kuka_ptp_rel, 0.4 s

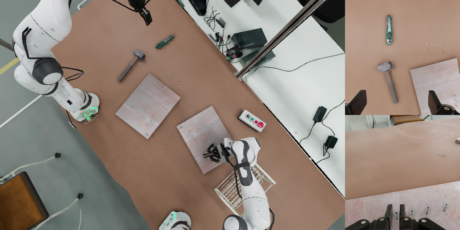R joints -17 55 38 -93 3 94 -140, 418 -279 54, -79 28 -55, 34 94 -1, 15. L joints 4 3 -7 -80 -3 85 -1, 565 505 507, 2 -5 -100, -2 -100 5, 88. Camera 325 -31 1357, 7 9 -99, 78 -62 0

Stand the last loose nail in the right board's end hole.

R: PTP_REL {A1 5.26, A2 -7.94, A3 -1.33, A4 -6.96, A5 2.57, A6 5.34, A7 22.13}
R: GRIP(15.5)
L: GRIP(88.4)
